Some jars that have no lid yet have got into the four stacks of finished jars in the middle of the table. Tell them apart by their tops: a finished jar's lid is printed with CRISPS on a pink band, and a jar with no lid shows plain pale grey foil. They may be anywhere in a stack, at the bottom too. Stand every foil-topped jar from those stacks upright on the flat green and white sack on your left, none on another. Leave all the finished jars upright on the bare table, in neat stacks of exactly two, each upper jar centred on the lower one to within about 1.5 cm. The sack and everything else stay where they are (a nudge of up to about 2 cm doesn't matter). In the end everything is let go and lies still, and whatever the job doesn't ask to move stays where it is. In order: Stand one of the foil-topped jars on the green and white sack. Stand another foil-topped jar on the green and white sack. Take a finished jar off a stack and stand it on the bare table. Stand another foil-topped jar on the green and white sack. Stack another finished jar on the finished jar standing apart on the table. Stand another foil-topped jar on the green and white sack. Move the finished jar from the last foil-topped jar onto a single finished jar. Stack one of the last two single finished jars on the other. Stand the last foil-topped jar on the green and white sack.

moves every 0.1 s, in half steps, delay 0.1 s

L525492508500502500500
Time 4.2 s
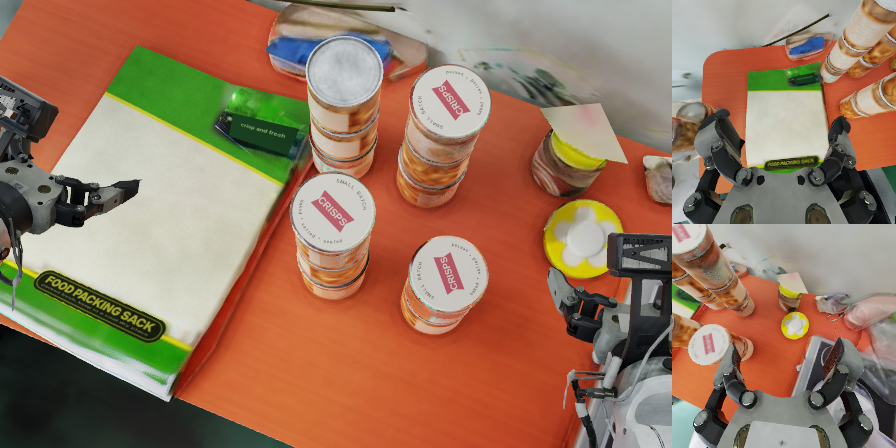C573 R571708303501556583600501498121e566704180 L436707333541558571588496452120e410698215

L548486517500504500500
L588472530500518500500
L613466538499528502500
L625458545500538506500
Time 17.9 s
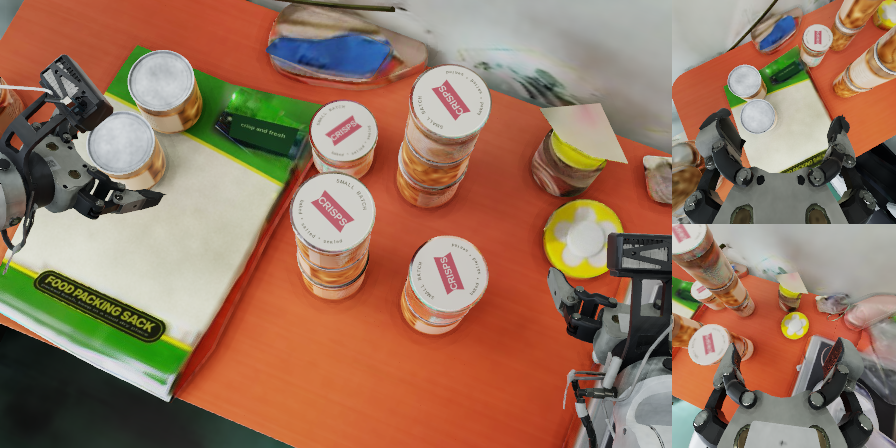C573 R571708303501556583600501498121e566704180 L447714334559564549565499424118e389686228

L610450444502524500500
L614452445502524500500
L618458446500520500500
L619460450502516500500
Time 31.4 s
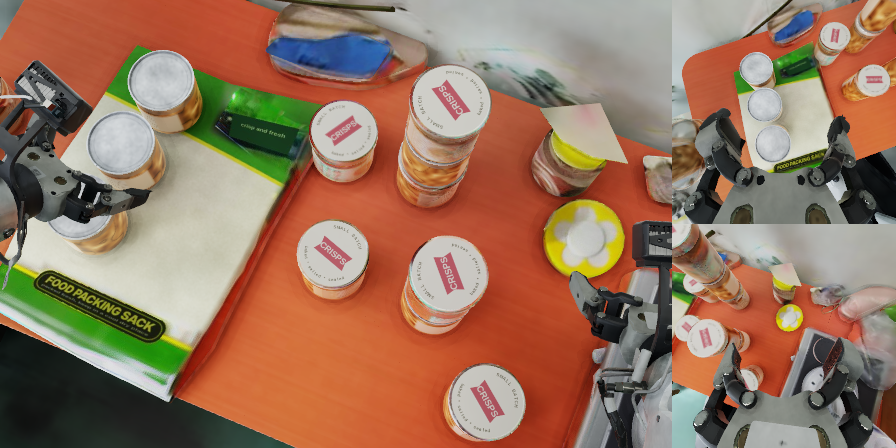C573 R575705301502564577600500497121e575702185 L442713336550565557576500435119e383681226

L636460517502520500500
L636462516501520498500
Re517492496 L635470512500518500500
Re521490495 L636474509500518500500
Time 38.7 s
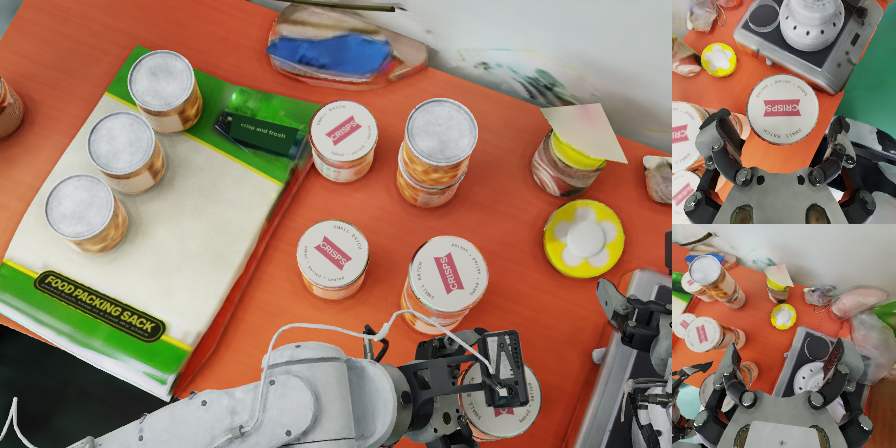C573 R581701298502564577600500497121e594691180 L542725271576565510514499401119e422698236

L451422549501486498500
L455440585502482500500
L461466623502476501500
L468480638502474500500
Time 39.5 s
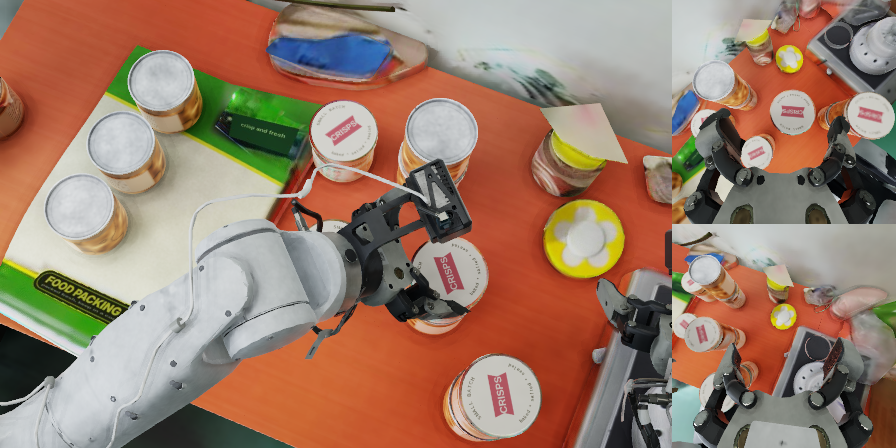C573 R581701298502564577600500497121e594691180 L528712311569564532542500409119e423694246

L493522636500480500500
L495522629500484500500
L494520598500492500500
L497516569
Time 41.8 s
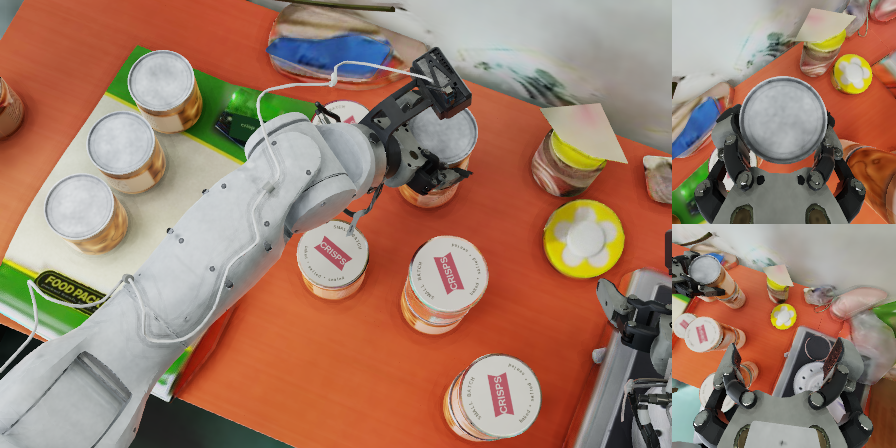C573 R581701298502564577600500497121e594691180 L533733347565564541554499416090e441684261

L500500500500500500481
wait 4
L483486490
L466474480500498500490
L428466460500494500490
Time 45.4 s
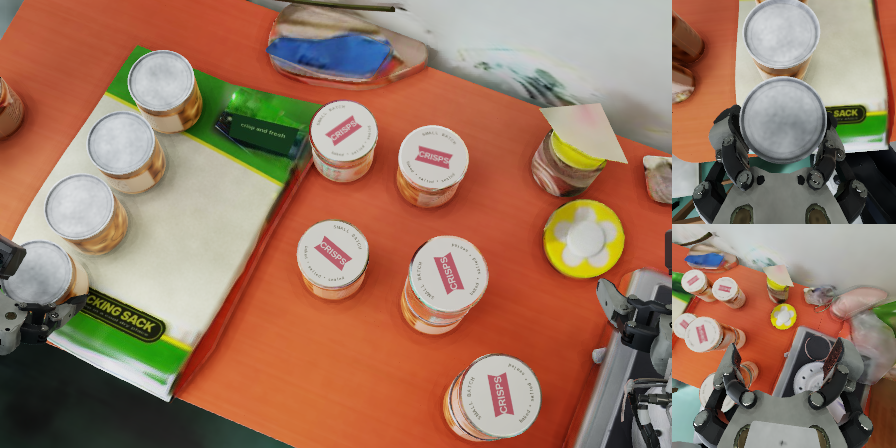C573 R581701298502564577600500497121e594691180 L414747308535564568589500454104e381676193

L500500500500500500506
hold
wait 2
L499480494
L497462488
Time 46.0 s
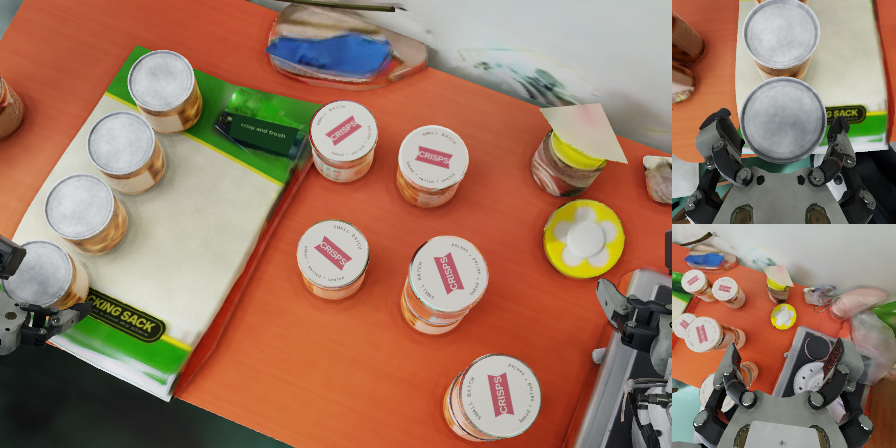C573 R581701298502564577600500497121e594691180 L414747308535564568589500454118e381675192

L503424481
L512396472
L546388478502504500500
L574398484
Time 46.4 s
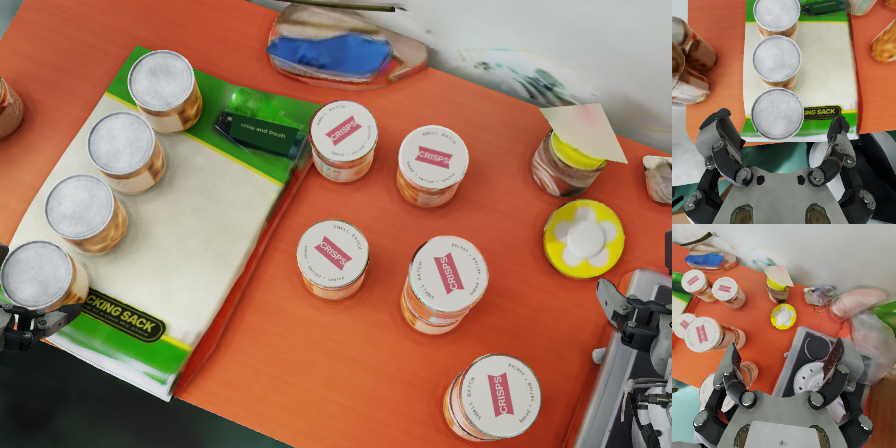C573 R581701298502564577600500497121e594691180 L417731304535564568589499454118e379670188

L610420493502516500500
L630440499502526500500
L640458500502534500500e495532569
L645468501502538500500e500538584
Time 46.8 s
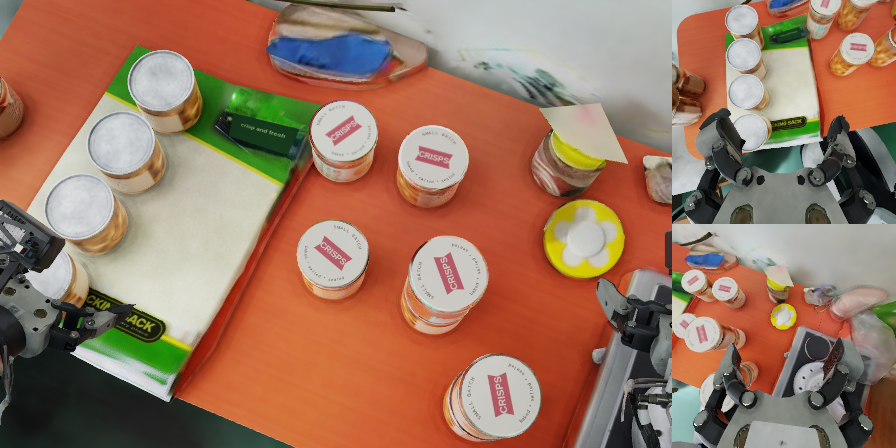C573 R581701298502564577600500497121e594691180 L438717303543565563583500444118e377670192

L644482499502540500500
L644490499502542500500
L644502497500540500500
L642504500502538500500
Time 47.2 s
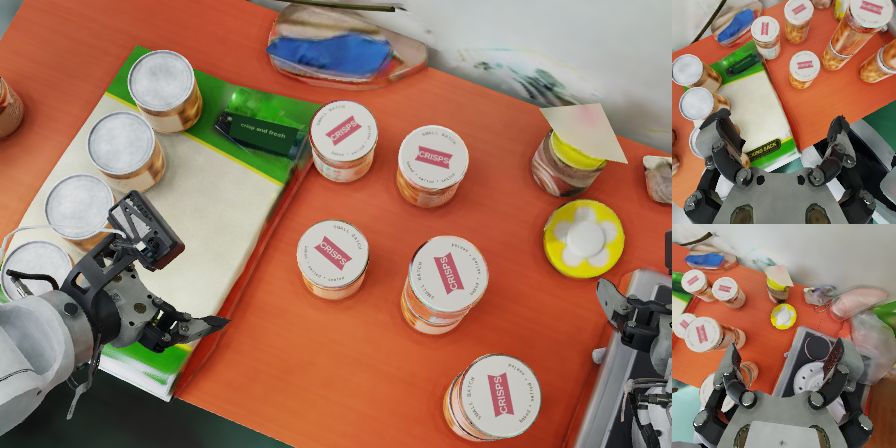C573 R581701298502564577600500497121e594691180 L467715302559565548564500423118e379678210

L644504499501530498500
L645504501500524498500
L648502498500514498500
L646502499e616552545
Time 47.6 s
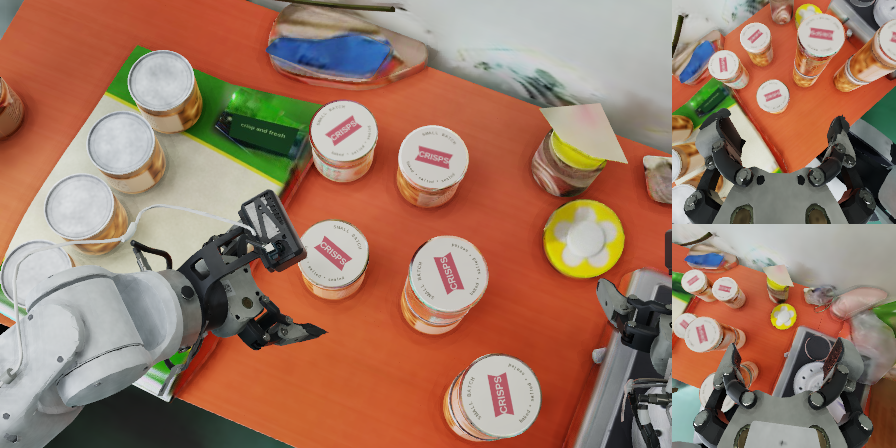C573 R581701298502564577600500497121e594691180 L495717302567565536548500412118e394689227

L640504492e615542533
L634504491
L598504494
L569502495
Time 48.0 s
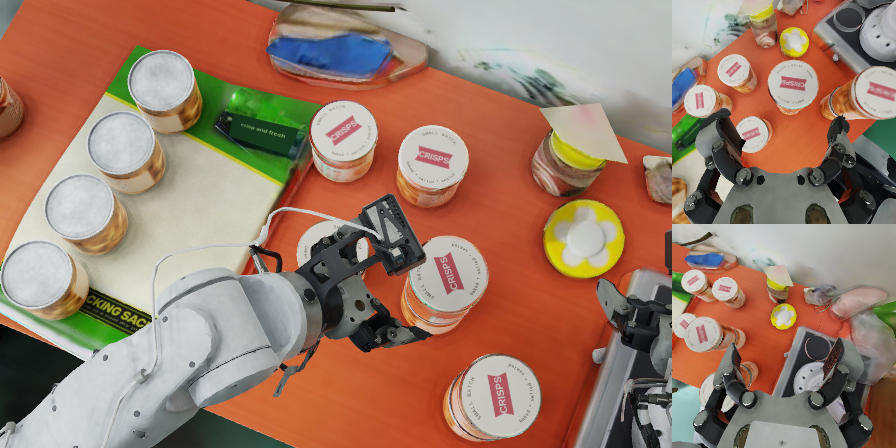C573 R581701298502564577600500497121e594691180 L521718301568564536547500412118e414696235

L531502500
L514500499
L502500500
hold
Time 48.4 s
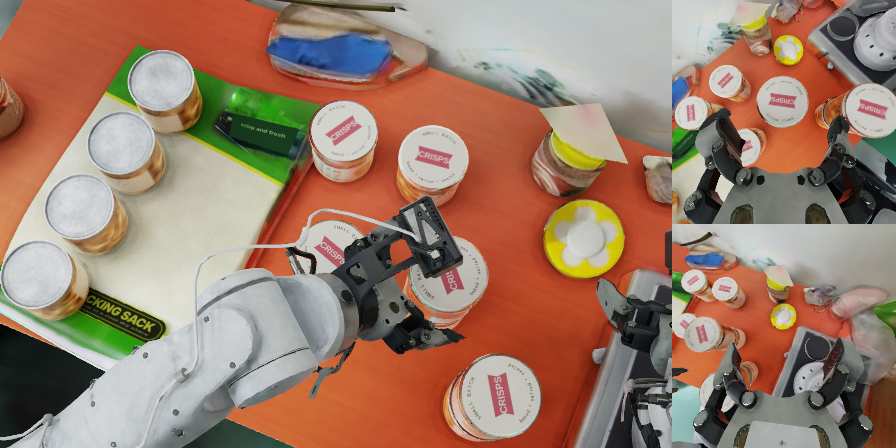C573 R581701298502564577600500497121e594691180 L527718301568564535546500411118e420697237

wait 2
L505508503
L508518506
L516540513
L522556515
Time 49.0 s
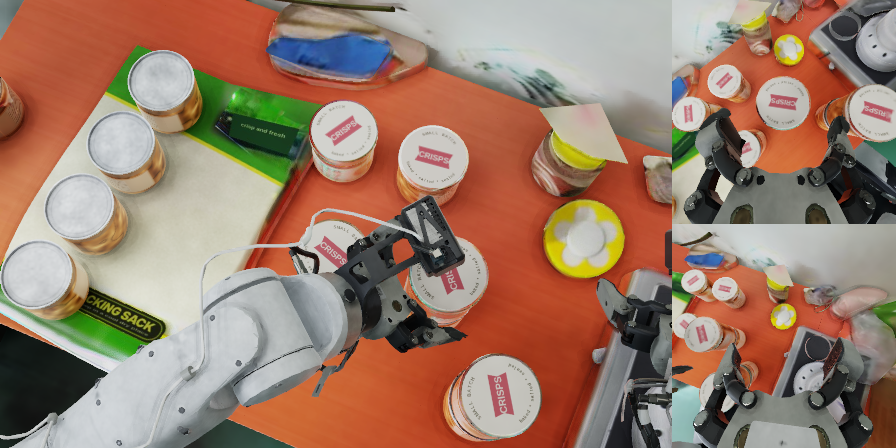C573 R581701298502564577600500497121e594691180 L528721302568564536547500412118e421697237

L524558513
L521554509
L516538506
L509530504
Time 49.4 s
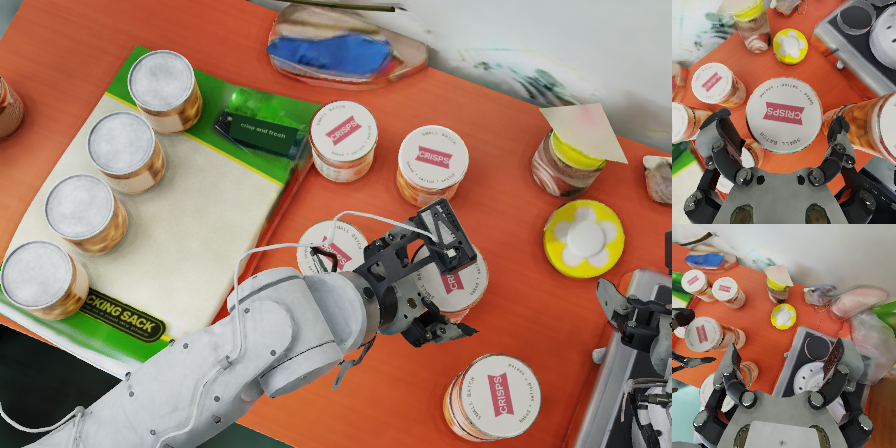C573 R581701298502564577600500497121e594691180 L532731305568564536547500412118e424698237

L507514502500500500460
L502506501500500500460
L502500500500500500463
L500500500500500500477
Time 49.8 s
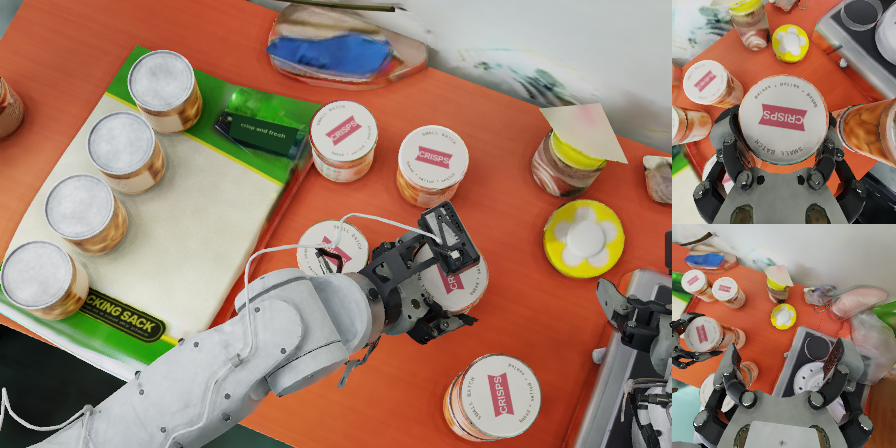C573 R581701298502564577600500497121e594691180 L533734305568564536547500412093e426698238

L500500500500500500477
L500500500500500500477
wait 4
L501478512
L502458524
L503440563
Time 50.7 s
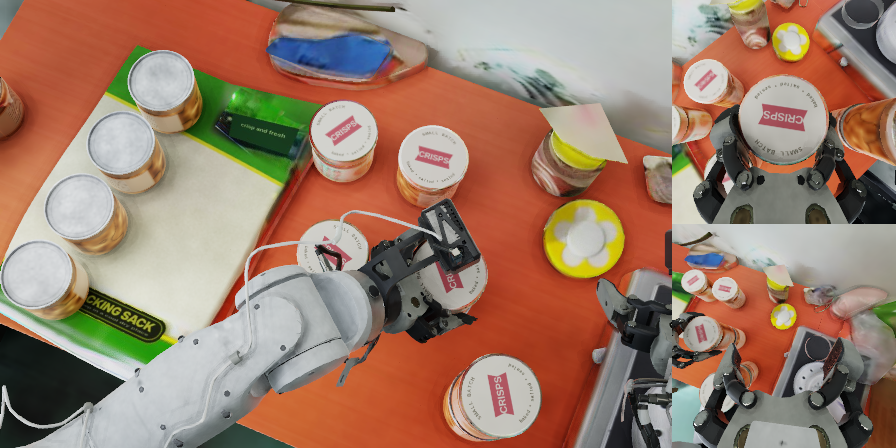C573 R581701298502564577600500497121e594691180 L533732306567565535547500412093e426697239

L505438594
L499460620
L499480628
L494506617
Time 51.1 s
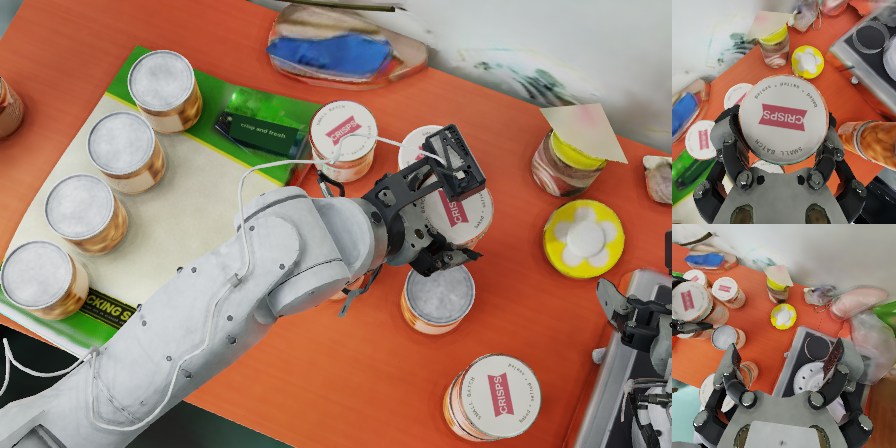C573 R581701298502564577600500497121e594691180 L534724324568564535546500411093e432692250

L496518606
L496530581
L496530565
L497528538
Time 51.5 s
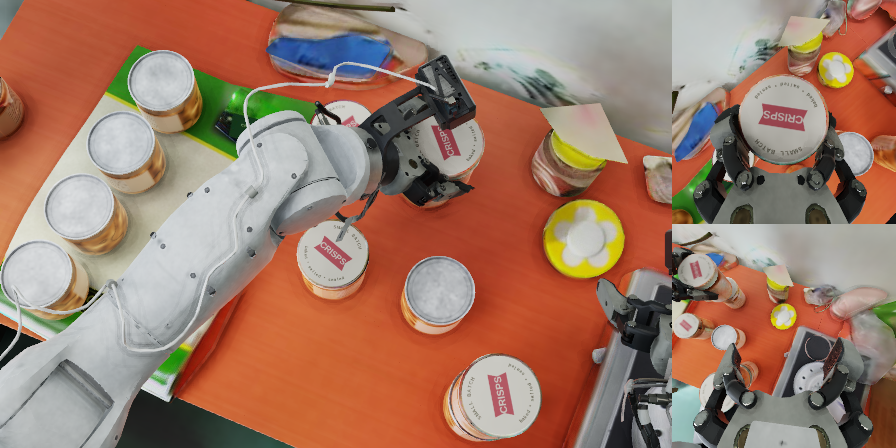C573 R581701298502564577600500497121e594691180 L533728343568564536547500411093e438685260

L499524521
L503512505
hold
L502496501
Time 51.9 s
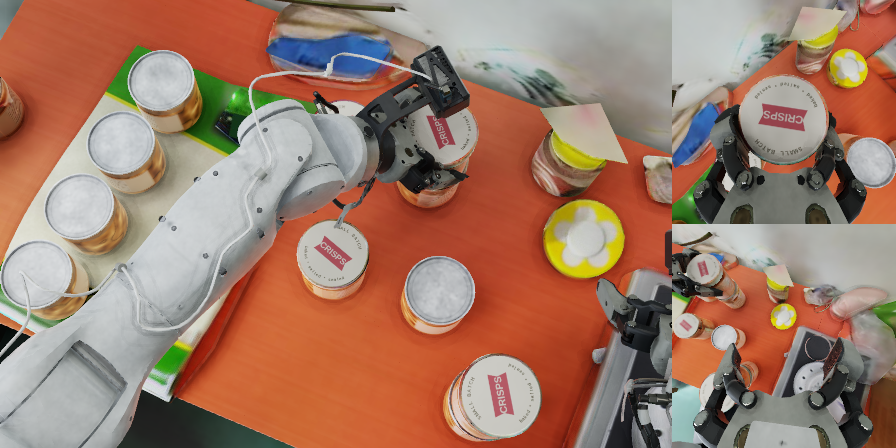C573 R581701298502564577600500497121e594691180 L532733347567565536547500412093e440682263

L502496501
L502498500
L504498499
L504498499
L502496500
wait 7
L500500500500500500528
L500500500500500500528
L500502500500500500522
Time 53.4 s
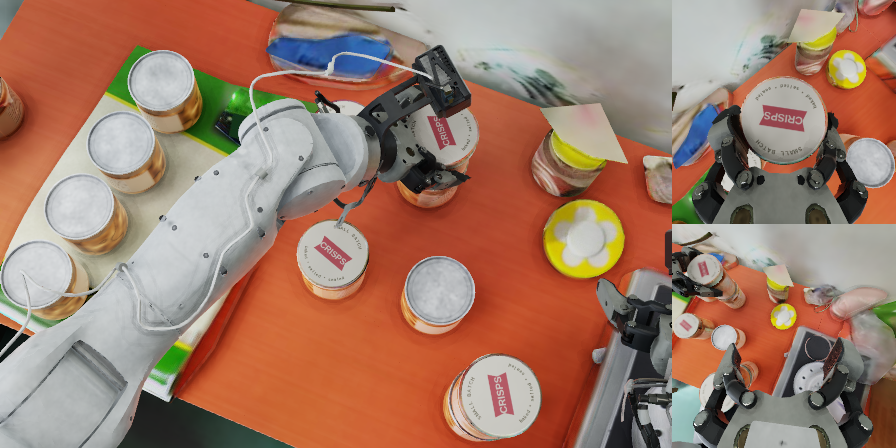C573 R581701298502564577600500497121e594691180 L533732347568564536547500412106e440682263

L500502500500500500505
hold
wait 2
L476498487
L455494476
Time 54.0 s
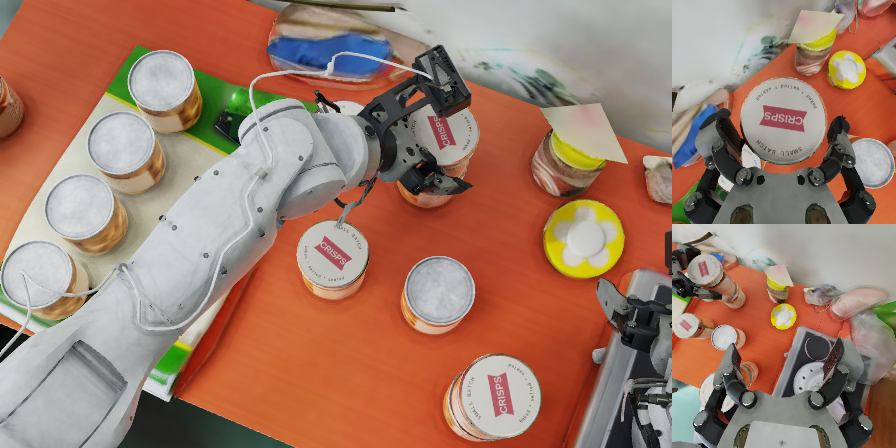C573 R581701298502564577600500497121e594691180 L532732346568564536546500411119e439683262

L419500454
L400502436
L395516417
L402524405
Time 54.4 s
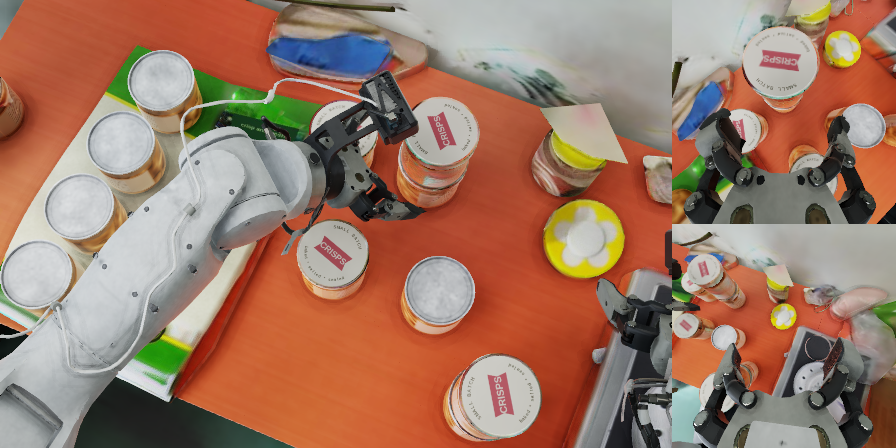C573 R581701298502564577600500497121e594691180 L516731337568564536547500411119e423689253

L412532396
L417532399
L438526418
L454520439e458500438
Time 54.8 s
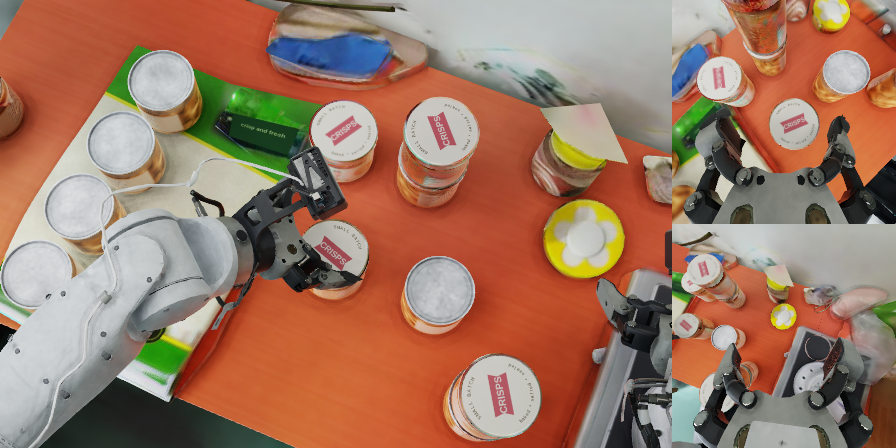C573 R581701298502564577600500497121e594691180 L499736318568564536546500411119e405693237

L476510469e483502465
L491504488
hold
hold
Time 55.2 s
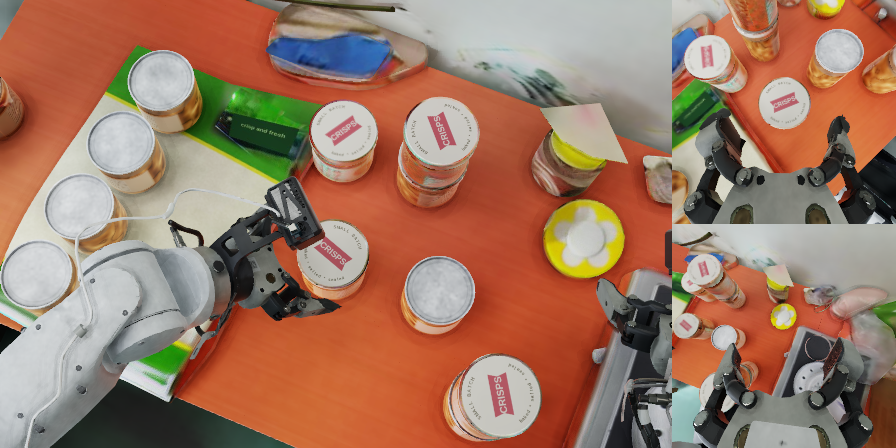C573 R581701298502564577600500497121e594691180 L495738313568564536547500412119e401693230

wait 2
L509528504
L521554511
L531566509
L530562511
L523548509
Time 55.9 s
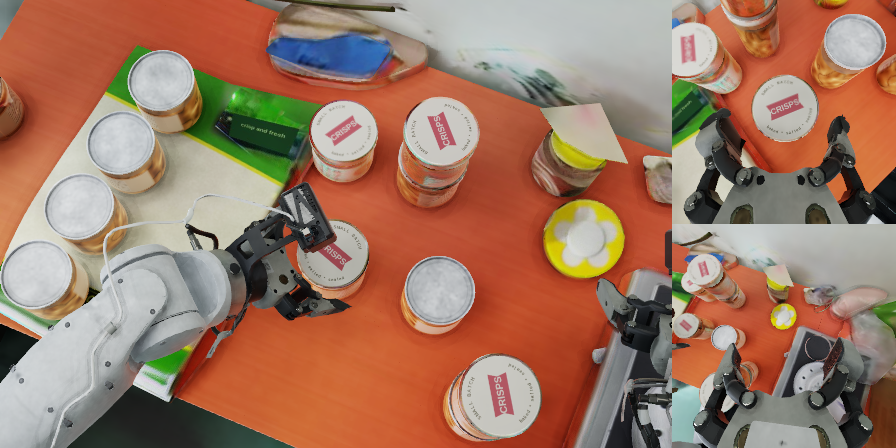C573 R581701298502564577600500497121e594691180 L499748315568564536547500412119e405694232

L518534508
L512516505500500500460
L506504500500500500460
L504498501500500500463
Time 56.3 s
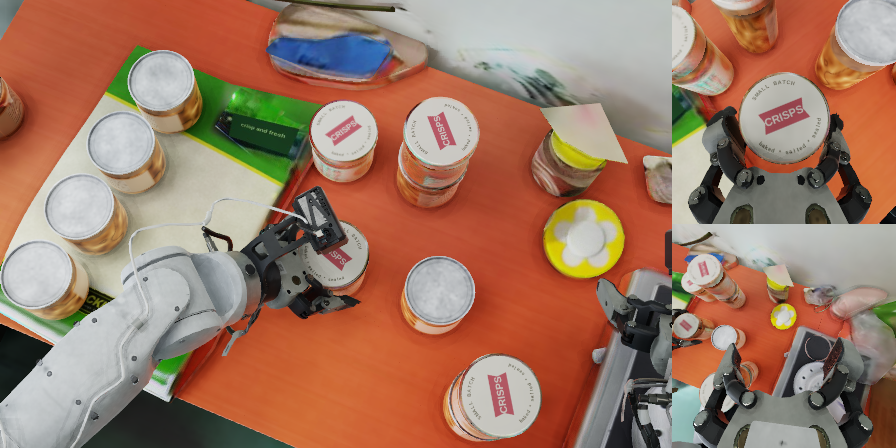C573 R581701298502564577600500497121e594691180 L501754316568564536547500412099e409695233

L504498501500500500479
L504498499500500498479
L504498499500500498479
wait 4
L503470503
L502442508
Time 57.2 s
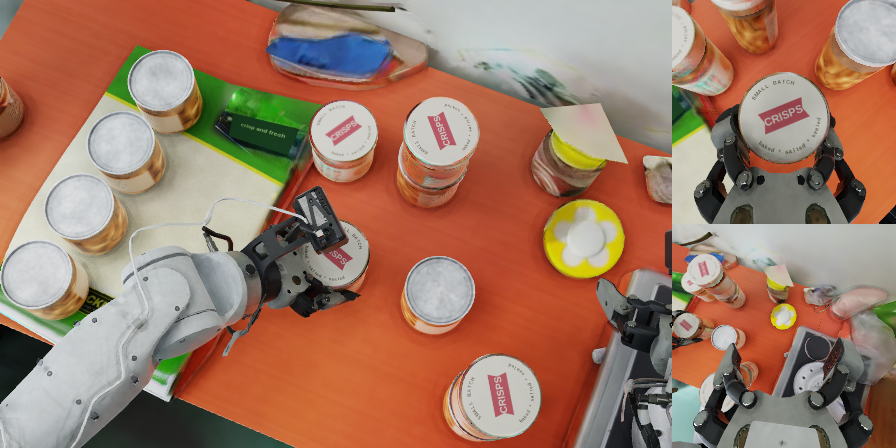C573 R581701298502564577600500497121e594691180 L501753316568565535547499412091e409695234

L502404534
L500386558
L505388596
L504408616
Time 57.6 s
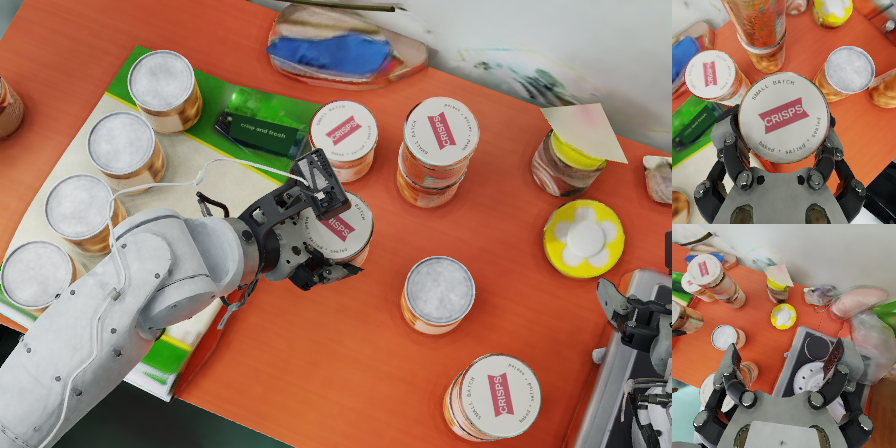C573 R581701298502564577600500497121e594691180 L502736322568565534546498411091e410693239

L507448626
L509476628
L508504605
L507514585
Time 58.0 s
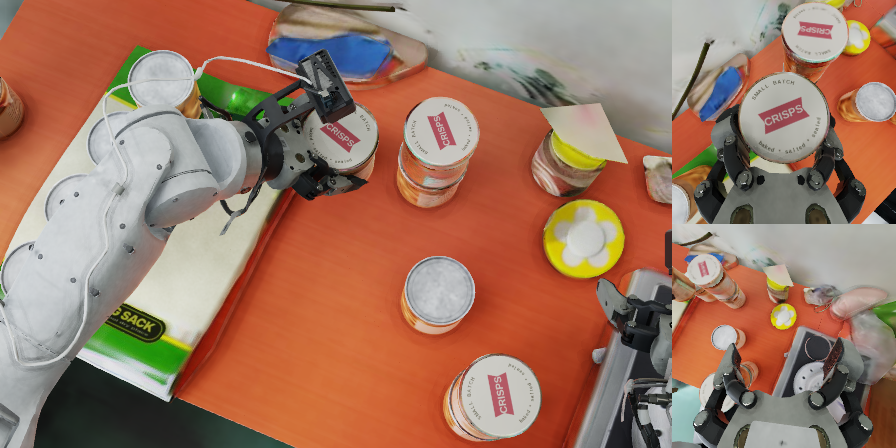C573 R581701298502564577600500497121e594691180 L503728346568564535547499411091e418687255

L505522552
L504522532
L503514514
L501502504
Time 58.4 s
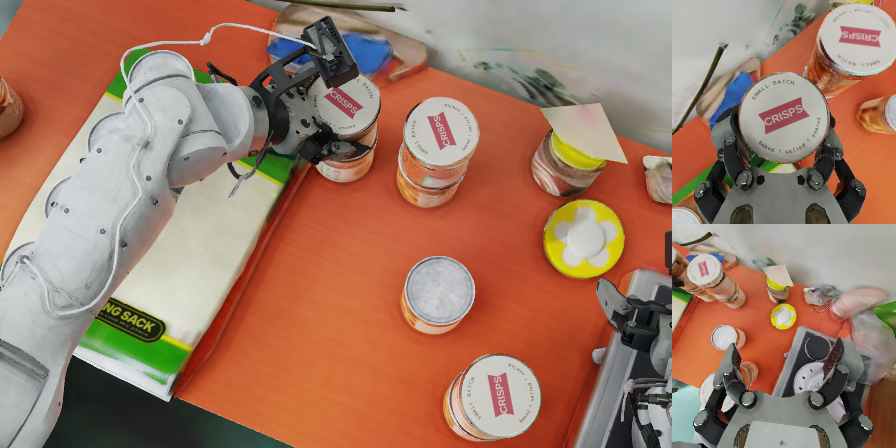C573 R581701298502564577600500497121e594691180 L504732355568564536547499412091e425683263

L502496501
L502496501
hold
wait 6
L500500500500500500530
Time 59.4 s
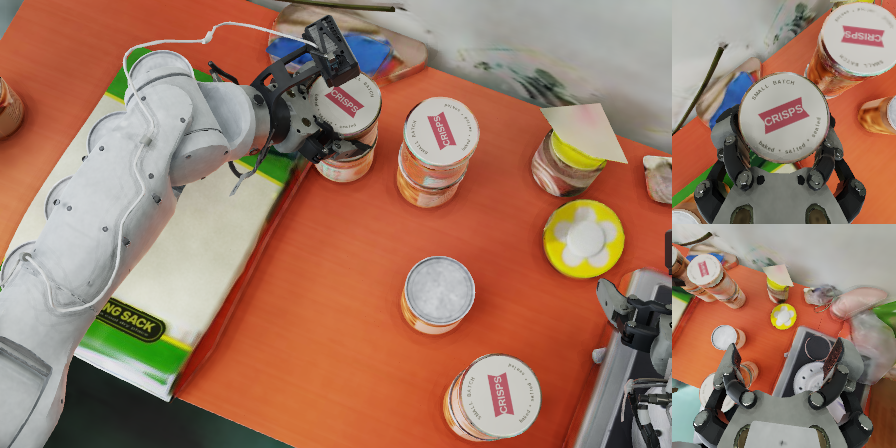C573 R581701298502564577600500497121e594691180 L504732356568564536547499412091e425682263

L500500500500500500530
L500500500500500500524
L500502500500500500506
hold
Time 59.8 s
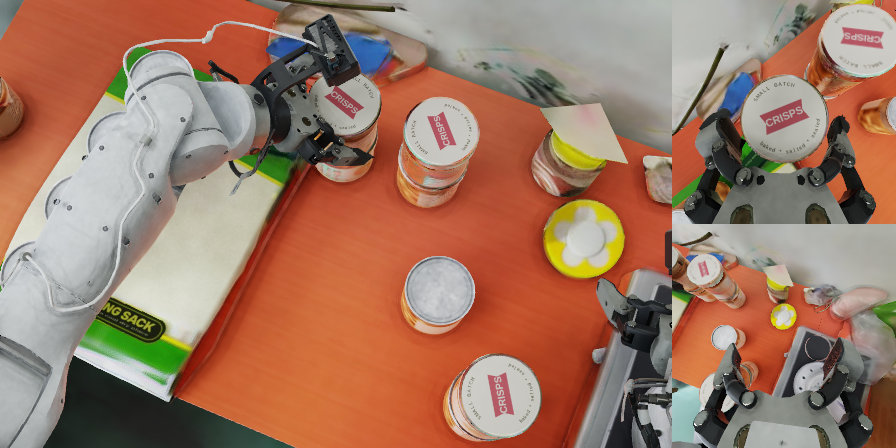C573 R581701298502564577600500497121e594691180 L504732356568564536547500412119e425682263

hold
L498502499
L478494487
L459484475
L436476452
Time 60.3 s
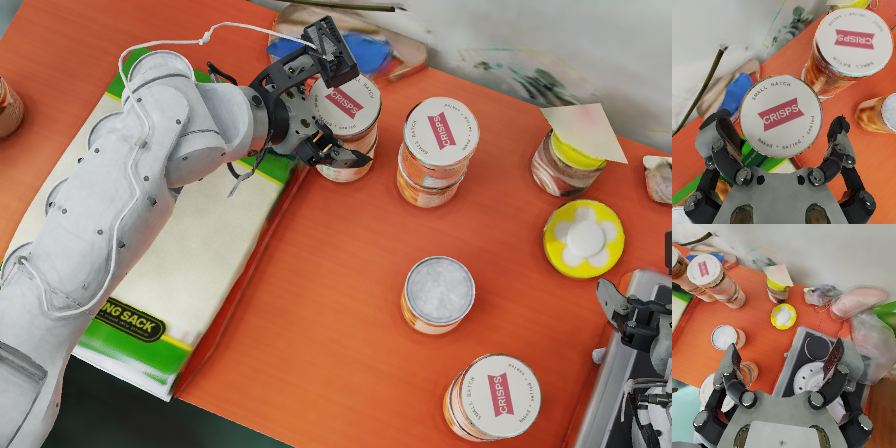C573 R581701298502564577600500497121e594691180 L503730354569564535546499411119e422683261

L429472431
L458486407
L492502393
L542518380
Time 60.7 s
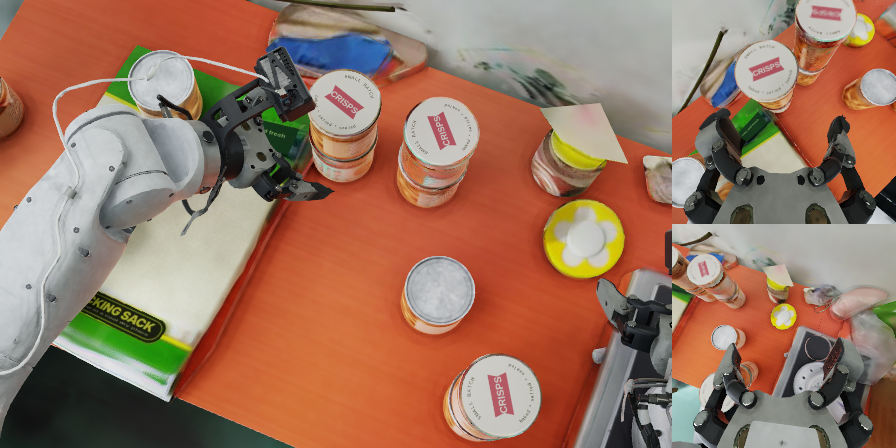C573 R581701298502564577600500497121e594691180 L493726340568564536547500412119e410688250

L566530383
L596536387
L606538397
L606536405e559530454
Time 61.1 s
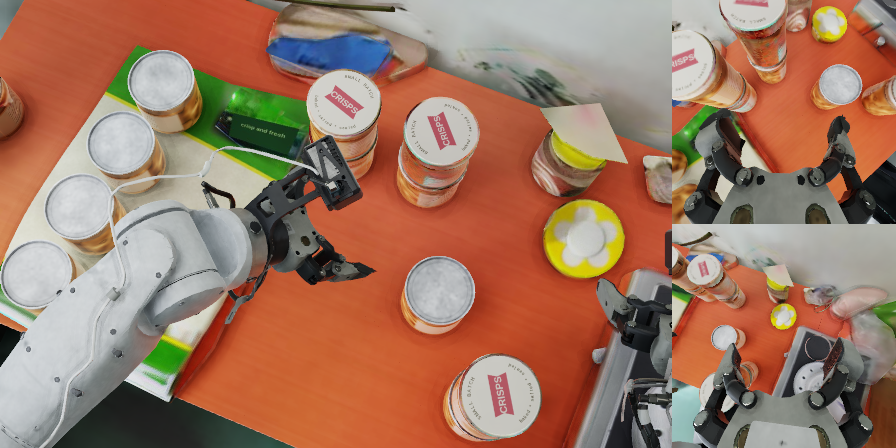C573 R581701298502564577600500497121e594691180 L507731319567564537548501412119e411694238

L601538409e559526456
L577530427
L552526446
L523516476
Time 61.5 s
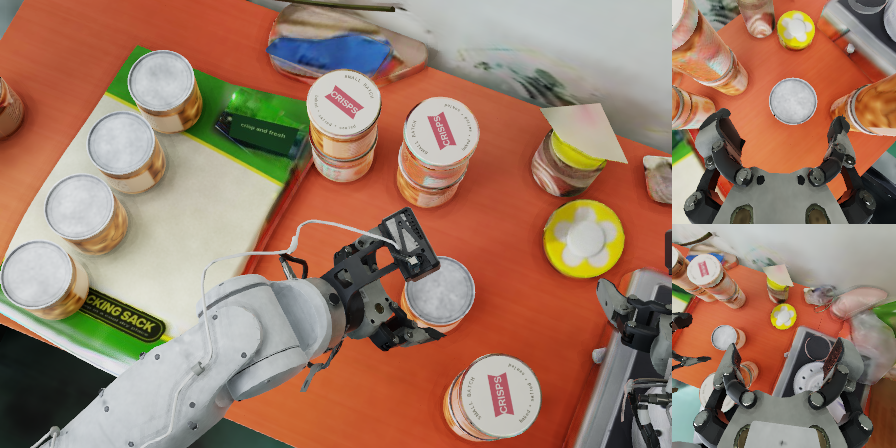C573 R581701298502564577600500497121e594691180 L525737304568563536547500412119e421699231

L509510487
L498506499
L498504499
L498504499
L498504499
L498504499
L498504499
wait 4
L502510501
L507518504
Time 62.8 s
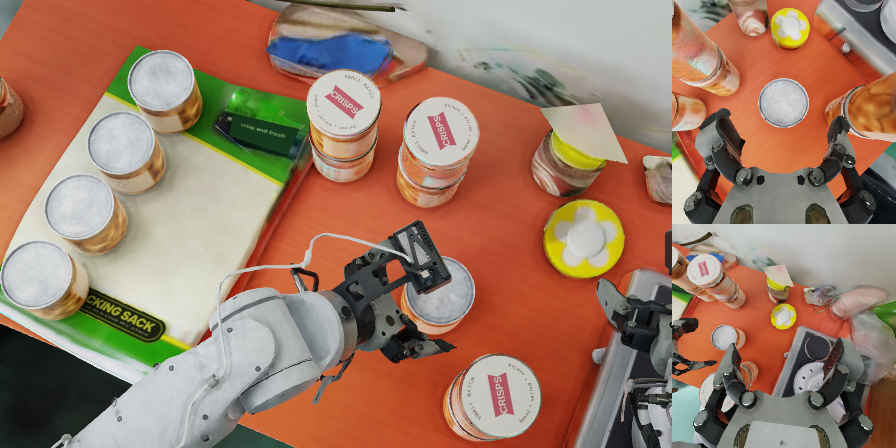C573 R581701298502564577600500497121e594691180 L527739302568564536547500412119e422699230

L516538508
L526550512
L525554510
L523548511
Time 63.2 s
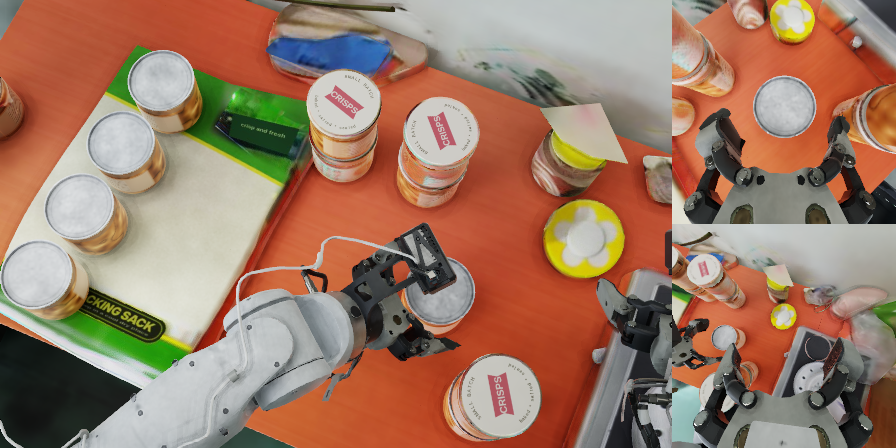C573 R581701298502564577600500497121e594691180 L530747303568564536547499412119e425699231

L519536510
L514526507
L509510504500502500460
L504500501500502500460
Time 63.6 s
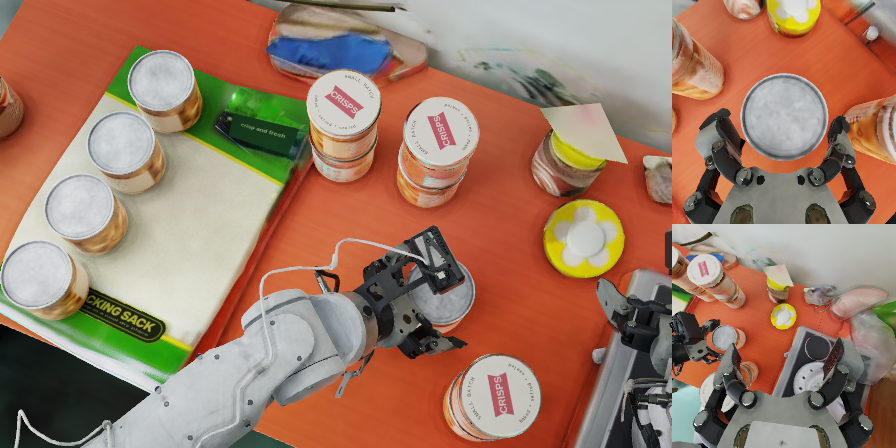C573 R581701298502564577600500497121e594691180 L533754305568564536547499412113e429699233

L504496501500500500462
L502496501500500500481
L504496499500500500481
L502496500502502500481
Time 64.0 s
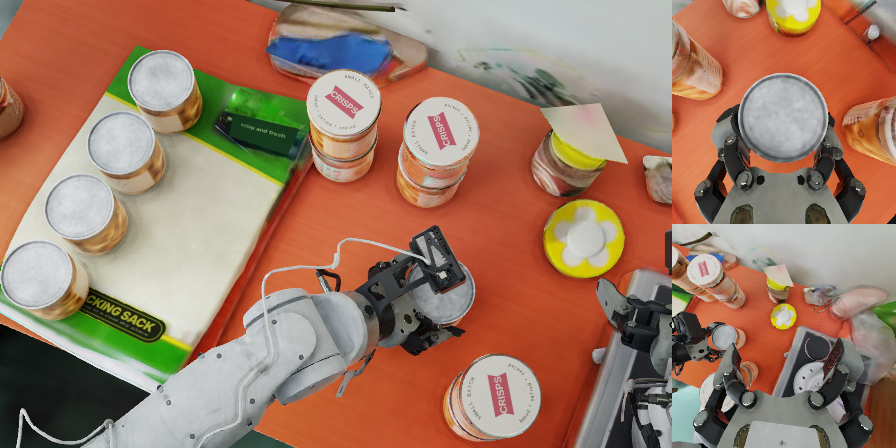C573 R581701298502564577600500497121e594691180 L533754305568564536547499412090e430699233

L502496501
L502496501
L502496501
L502496501
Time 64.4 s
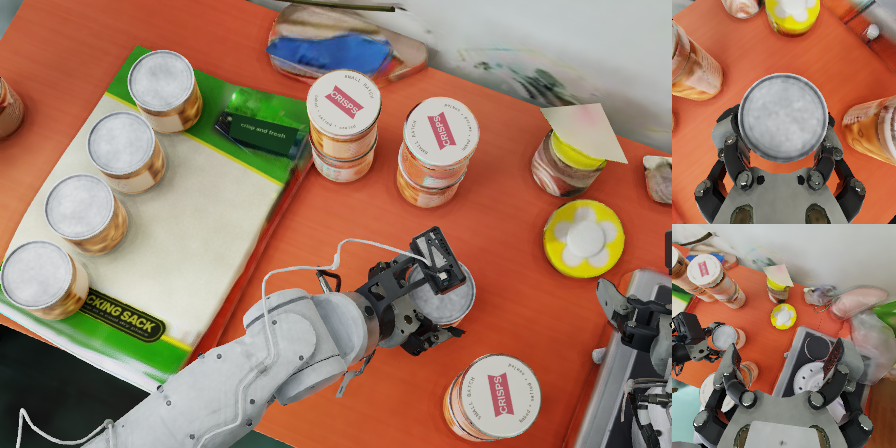C573 R581701298502564577600500497121e594691180 L533754305568564536547500412090e429699233

L502496501
L502496501
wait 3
L482482511
L464468519500498500490
L424458542500488500490
L398458552500484500490
L380460563500476500490
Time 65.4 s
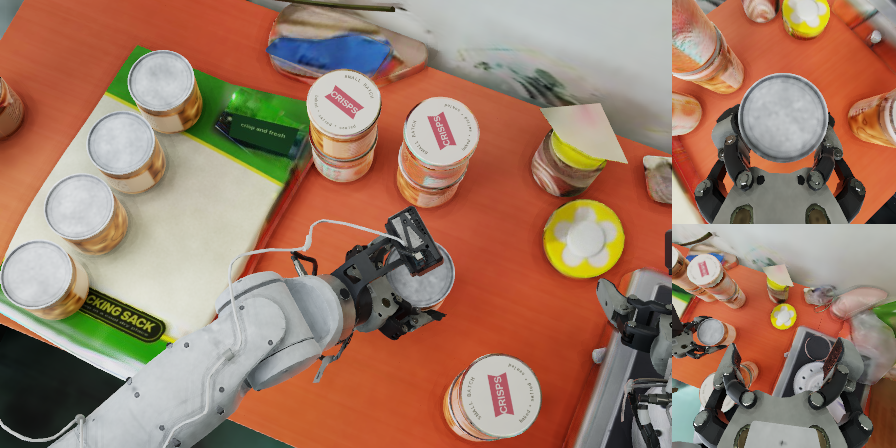C573 R581701298502564577600500497121e594691180 L523748310567564538550500413090e423699233

L378460564500472500490
L378466565500470500490
L378470572500466500490
L388490588500466500490
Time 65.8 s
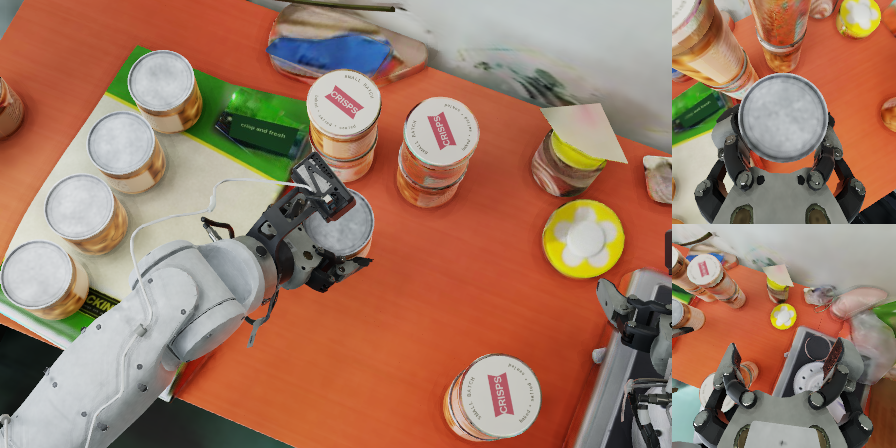C573 R581701298502564577600500497121e594691180 L499740324558564550566500425089e413697231

L400504601500468500490
L415518606500470500490e521496534
L430522606500474500490e530494544
L451528586498482500490
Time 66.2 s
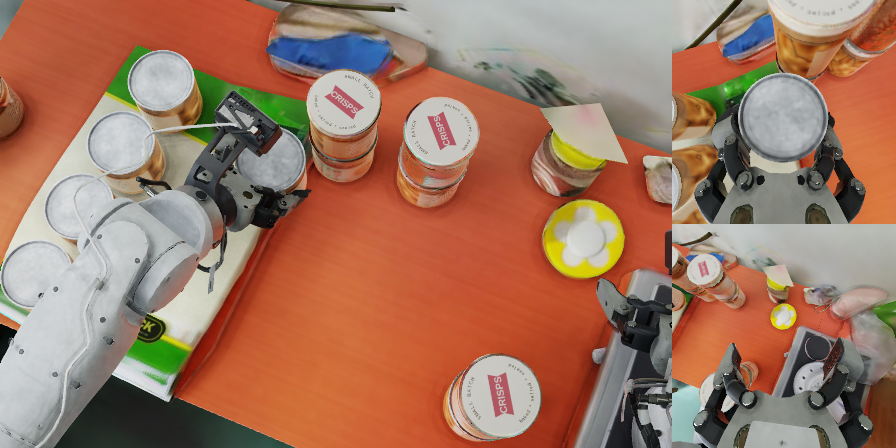C573 R581701298502564577600500497121e594691180 L480741343546564562580500440089e413696235

L461528574500488500490
L477528547500494498490
L484526527
L495516512
